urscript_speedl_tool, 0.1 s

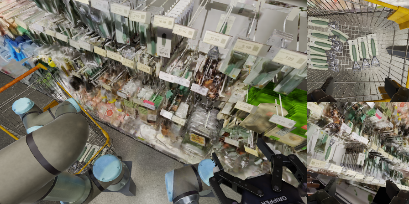R 169 317 105, -14 33 94, -95 23 -22, 88. L -558 895 378, -3 100 2, 86 3 -51, 88. Camera 1822, 1 83 56, 100 -1 0

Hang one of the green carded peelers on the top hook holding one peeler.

speedl(in_tool([0.000, 0.000, 0.000, 0.00, 0.00, 0.00]), a=5) # right
rq_move(0) # right
speedl(in_tool([-0.056, 0.009, 0.041, -0.06, 0.02, -0.35]), a=5) # left
rq_move(0) # left
